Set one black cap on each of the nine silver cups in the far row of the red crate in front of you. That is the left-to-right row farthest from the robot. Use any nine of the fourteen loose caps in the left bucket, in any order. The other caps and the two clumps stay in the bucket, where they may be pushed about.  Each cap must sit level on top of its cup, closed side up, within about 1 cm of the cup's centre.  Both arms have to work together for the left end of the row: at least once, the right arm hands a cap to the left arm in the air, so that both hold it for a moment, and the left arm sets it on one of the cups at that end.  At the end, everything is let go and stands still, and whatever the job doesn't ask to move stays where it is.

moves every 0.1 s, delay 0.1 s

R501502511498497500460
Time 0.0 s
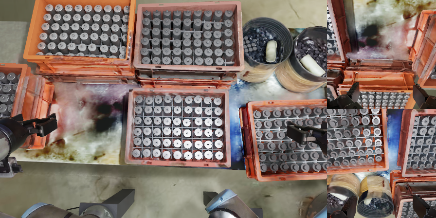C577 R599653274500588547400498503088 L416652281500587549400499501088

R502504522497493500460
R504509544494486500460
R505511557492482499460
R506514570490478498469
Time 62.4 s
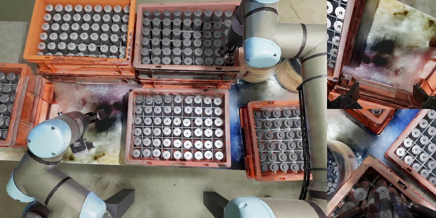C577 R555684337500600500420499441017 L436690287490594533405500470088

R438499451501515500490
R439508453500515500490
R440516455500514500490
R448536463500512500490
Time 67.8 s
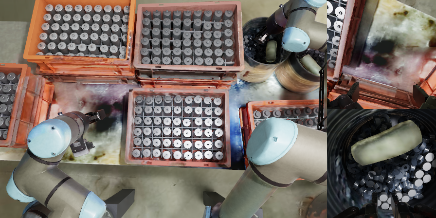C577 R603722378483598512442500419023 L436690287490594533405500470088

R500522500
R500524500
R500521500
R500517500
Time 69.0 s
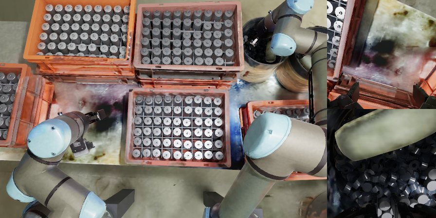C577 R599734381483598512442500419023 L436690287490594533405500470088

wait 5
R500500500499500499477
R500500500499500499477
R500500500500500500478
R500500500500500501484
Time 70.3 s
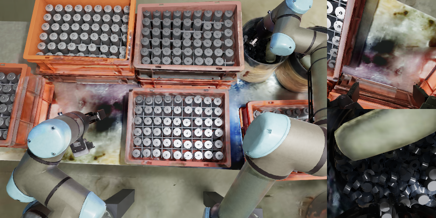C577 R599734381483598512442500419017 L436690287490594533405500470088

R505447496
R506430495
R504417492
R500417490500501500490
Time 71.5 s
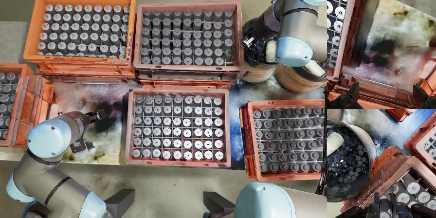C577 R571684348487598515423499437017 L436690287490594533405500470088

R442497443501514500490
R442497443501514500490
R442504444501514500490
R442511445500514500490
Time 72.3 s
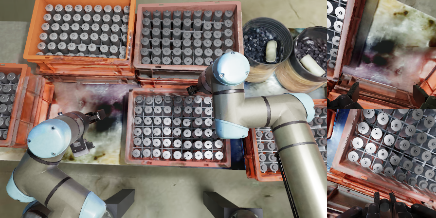C577 R532699311493598519406500465017 L436690287490594533405500470088

R491571496
R495563500
R499547503
R499535502
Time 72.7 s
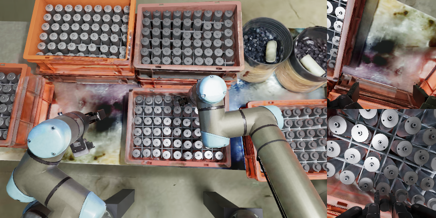C577 R530724311493598519406500466017 L436690287490594533405500470088

R500522501
R500517500
R500509500
R500503500
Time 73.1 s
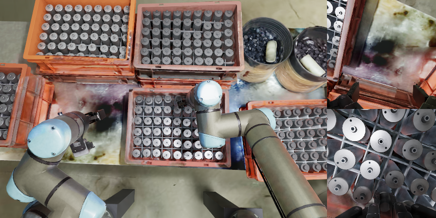C577 R530730311493598519406500466017 L436690287490594533405500470088

hold
hold
R500499500501500500514
R500499500501500500507
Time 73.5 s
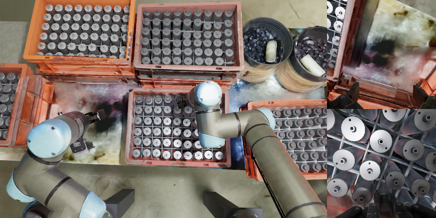C577 R530731311493598519406500466017 L436690287490594533405500470088

R500499500500500500507
hold
R500487500
R500476500
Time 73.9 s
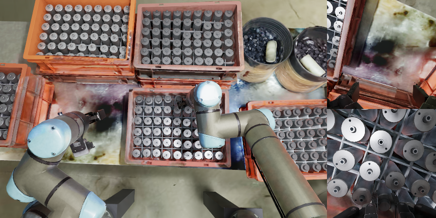C577 R530730311493598518406500466023 L436690287490594533405500470088

R501451499
R502437497
R507424501501499500500
R512425505500497500500
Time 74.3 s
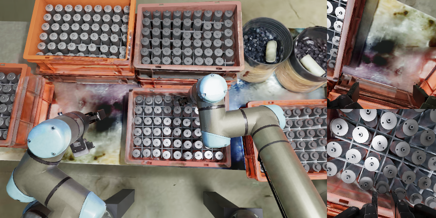C577 R531710310493598518406500466023 L436690287490594533405500470088

R524431517500493500500
R534437526499490499500
R547455538498486499500
R552469544497484499500
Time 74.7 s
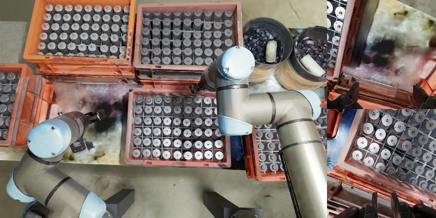C577 R542686318492598516411500455023 L436690287490594533405500470088

R557487549497482499500
R557494551498482498500
R558500551498482498500
R559500552498482498500
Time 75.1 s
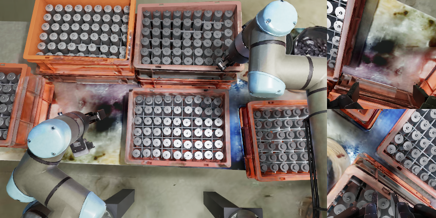C577 R563683336491599511423500436023 L436690287490594533405500470088

R559500551497482498500
R558500551498482498500
R558506551498483497500
R557511551498483497500
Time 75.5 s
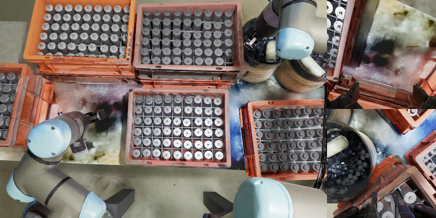C577 R584684355492599506440500420023 L436690287490594533405500470088

R550530546498484498500
R543544541499486498500
R526562527499491499500
R515567518500494499500
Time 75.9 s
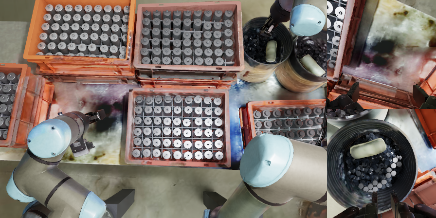C577 R599698371494600503455500411023 L436690287490594533405500470088

R503564507
R500555504
R497538501
R497528501
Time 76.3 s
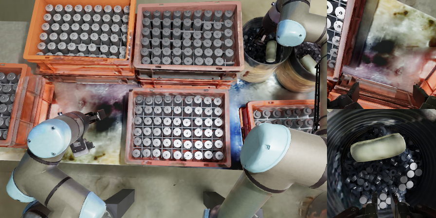C577 R600719372494600503457500410023 L436690287490594533405500470088

R498513500
R500506500
hold
hold
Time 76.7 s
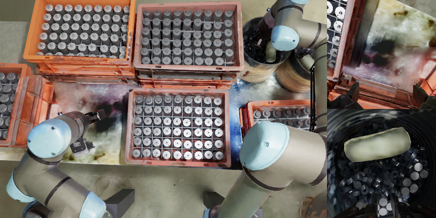C577 R599722372494600503457500410023 L436690287490594533405500470088

hold
R500506501
R500513501
R500522500
R500524499
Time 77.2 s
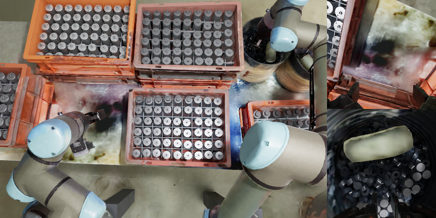C577 R600726373494600503457500410023 L436690287490594533405500470088

R500521499
R500517499
R496512502
R492508504
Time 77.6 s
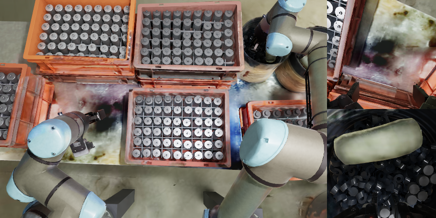C577 R599732372494600503457500410023 L436690287490594533405500470088

R488504505
R488501505
R492501503
R497502502
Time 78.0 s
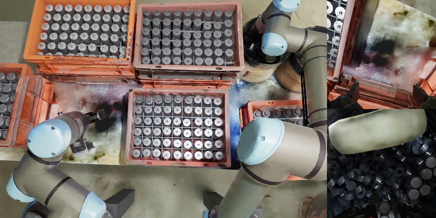C577 R596733374494600503457500410023 L436690287490594533405500470088

R499502500
hold
hold
hold
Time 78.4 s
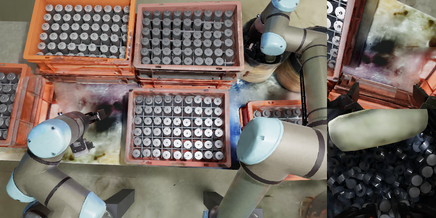C577 R595734374494600503457500410023 L436690287490594533405500470088

R500501500500500500477
R500501500500500500477
R500501500500500500478
R500501499499500500484
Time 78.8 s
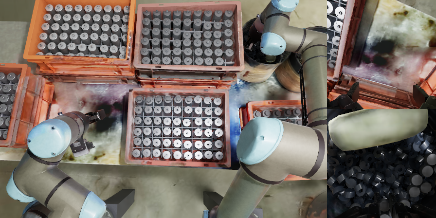C577 R595734374494600503457500410017 L436690287490594533405500470088

R500501499499500500483
R500500499499500500484
R501487499
R503474499
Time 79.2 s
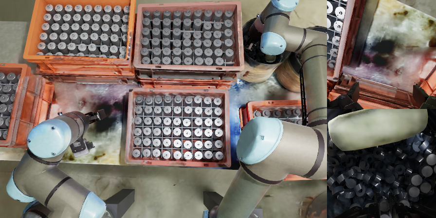C577 R595733374494600502457499410017 L436690287490594533405500470088

R505447499
R508429499
R506417495501502500490
R503417491
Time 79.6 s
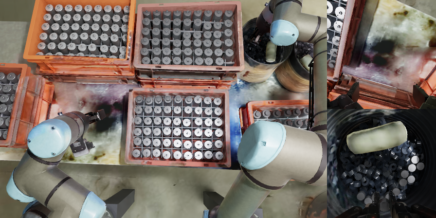C577 R597711374494600502457499410017 L436690287490594533405500470088

R489423477501507500490
R478430466501511499490
R461453450500517499490
R452470444500519500490
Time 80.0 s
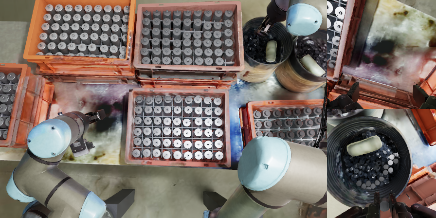C577 R590686363495600503446500416017 L436690287490594533405500470088

R445488439500521500490
R445493440501521500490
R444498439500521500490
R445498438500521500490
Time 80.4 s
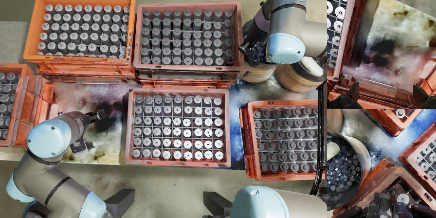C577 R570684340495600504425499433017 L436690287490594533405500470088

R445503439500521500490
R445509440501521499490
R450529448501519500490
R454544454500517500490
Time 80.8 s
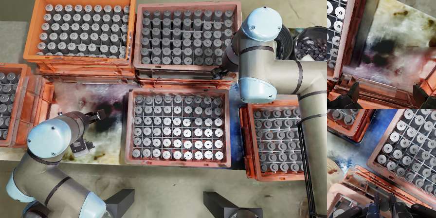C577 R549688319497600506411500455017 L436690287490594533405500470088

R468564470500512500490
R478571482500508500490
R491571495500503500490
R495565500
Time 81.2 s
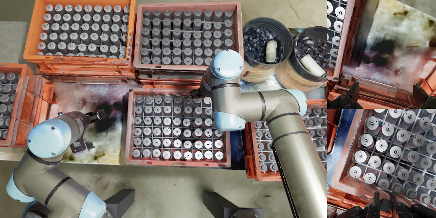C577 R540713310498600506406500466017 L436690287490594533405500470088

R498549502
R499537502
R500523500
R500518500
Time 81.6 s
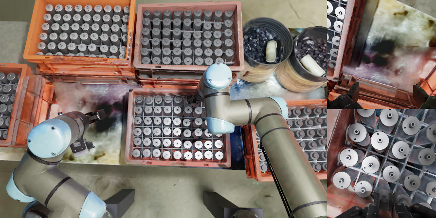C577 R540728311498600506406500466017 L436690287490594533405500470088

R500509500
R500504500
hold
hold
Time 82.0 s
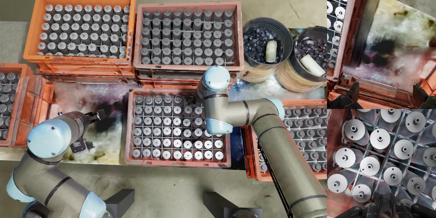C577 R540730311498600506406500466017 L436690287490594533405500470088

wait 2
R500499500501500500514
R500499500501500500507
R500499500500500500507
hold
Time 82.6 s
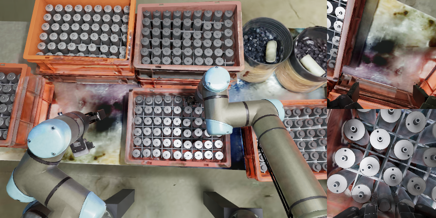C577 R540730311498600506406500466024 L436690287490594533405500470088

R500487500
R501476499
R501451498
R502436497
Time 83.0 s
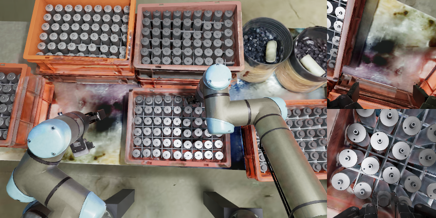C577 R540723310498600505406500466023 L436690287490594533405500470088

R507423502501497500500
R513423507501494500500
R526430521501486500500
R535438530501480500500
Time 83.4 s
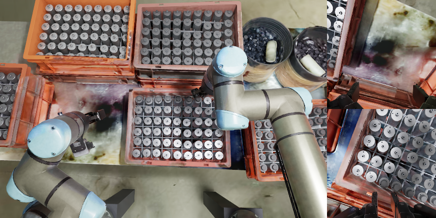C577 R544695313497600506409500459023 L436690287490594533405500470088

R547459543501472501500
R551473549501469501500
R556490555501466501500
R556495555501466501500
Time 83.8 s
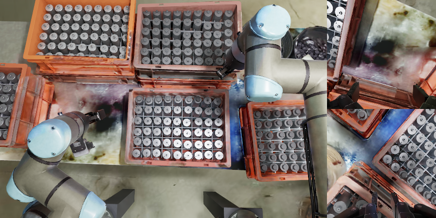C577 R562683330494600506431500428023 L436690287490594533405500470088

R556501555500466501500
R556500556500466501500
R556505556500466502500
R556509555500466502500
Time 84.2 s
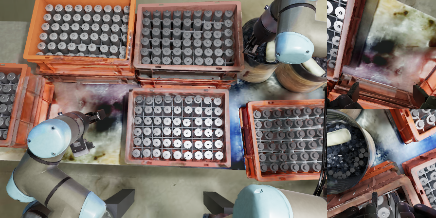C577 R582683351490600503468500405023 L436690287490594533405500470088

R549527550500469502500
R542543545500472501500
R526562530500481501500
R515569520500488500500
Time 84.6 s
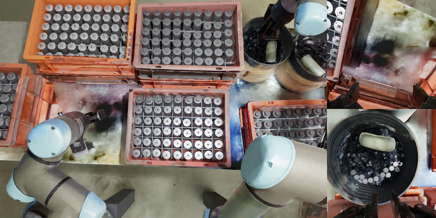C577 R598697367488599499504500400023 L436690287490594533405500470088

R502567506500495500500
R499558502
R496540499
R497529500
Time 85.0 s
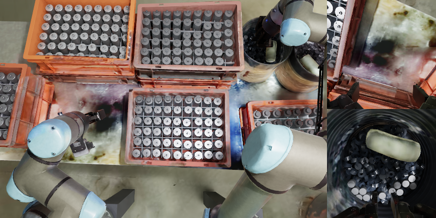C577 R598719369488599499508500400023 L436690287490594533405500470088

R498514500
R499507500
hold
hold
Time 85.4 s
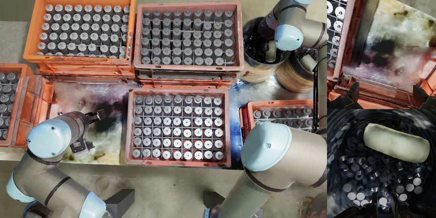C577 R597722369488599499508500400023 L436690287490594533405500470088

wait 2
R500503502
R500507503
R500513505
R499516506
R499518505
R499518504
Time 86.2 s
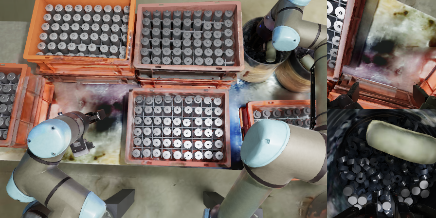C577 R597727371488599499508500400023 L436690287490594533405500470088

R500516502
R500514501
R498509497
R496507494
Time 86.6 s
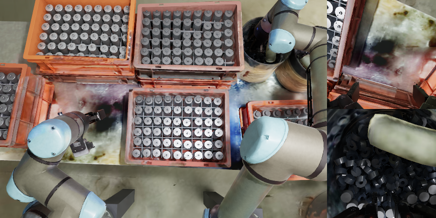C577 R597732371488599499508500400023 L436690287490594533405500470088

R493503492
R493499494
R490498496
R489498497
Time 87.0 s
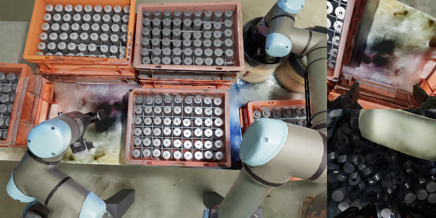C577 R594734369488599498508499400023 L436690287490594533405500470088

R492499498
R497500499
hold
hold
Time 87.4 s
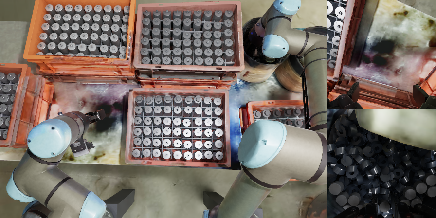C577 R592734368488599499508500400023 L436690287490594533405500470088

hold
hold
R500499500500500500477
R500499500500500500477
R500499500500500500478
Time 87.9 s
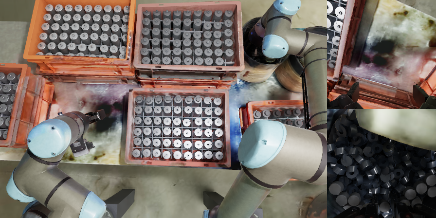C577 R592734368488599499508499400017 L436690287490594533405500470088

R500499500500500500483
R500499500500500500483
R500499500500500500483
R501487501
R503475501
R506452501
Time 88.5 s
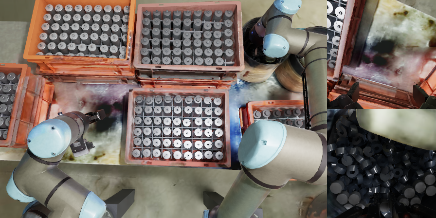C577 R592730368488599498508499400017 L436690287490594533405500470088

R508438500
R508425499500502500490
R506423497
R497426484500511500490
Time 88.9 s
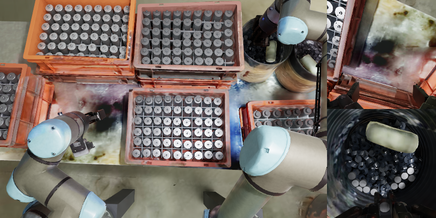C577 R595705368488599498506499400017 L436690287490594533405500470088

R488431472501517500490
R473450455500528500490
R462466447500532500490
R455486439500537500490
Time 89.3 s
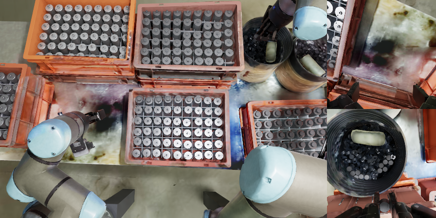C577 R586685354488599502477499403017 L436690287490594533405500470088

R454494438500538500490
R453500437500538500490
R453501438500538500490
R454510440500537499490
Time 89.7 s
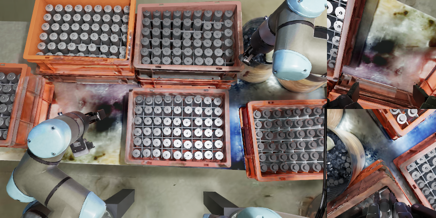C577 R569683331491599508434499425017 L436690287490594533405500470088

R455520441500536499490
R461540451500531500490
R466553459500526500490
R478568477500517500490
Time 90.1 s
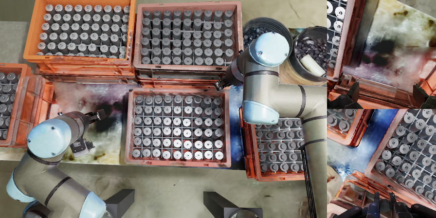C577 R554695313495599511409500458017 L436690287490594533405500470088

R485573487500510500490
R495569498500504500490
R497562500
R499545502
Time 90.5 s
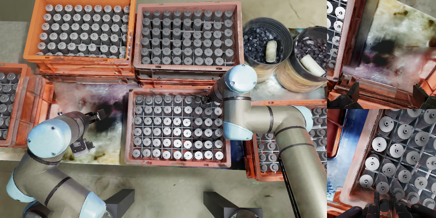C577 R550720310496599511406500466017 L436690287490594533405500470088

R499534501
R500522500
R500518500
R500511500
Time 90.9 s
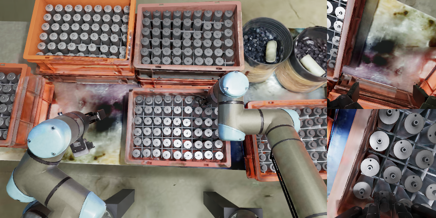C577 R550729310496599511406500466017 L436690287490594533405500470088

R500506500
R501502499
R501502499
R501502499
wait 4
R500500500500500500514
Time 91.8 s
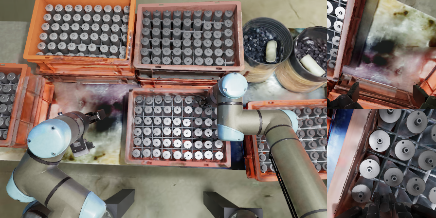C577 R550731310496599511406500466017 L436690287490594533405500470088

R500500500500500500507
R500500500500500500507
hold
R500488499
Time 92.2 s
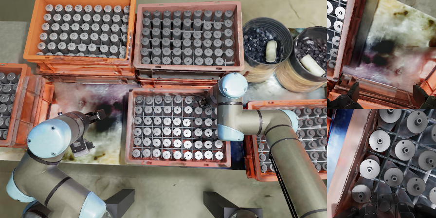C577 R550731310496599511406500466024 L436690287490594533405500470088

R500476499
R501451498
R502436498
R506423502501498500500
